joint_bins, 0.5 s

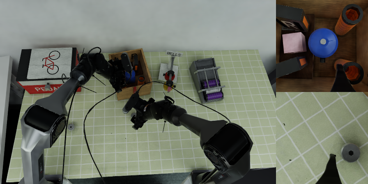R joints 36 101 -51 22 22 -40, 282 -50 52, 22 34 -92, 84 -55 0, 57. L joints -28 123 -102 -25 57 62, 418 6 108, 11 -44 -89, -98 -22 -1, 36. Camera -1 -7 909, 41 -6 -91, -5 -100 4

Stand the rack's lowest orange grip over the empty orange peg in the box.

130 140 126 139 118 118 143 129 120 117 133 145 115 143
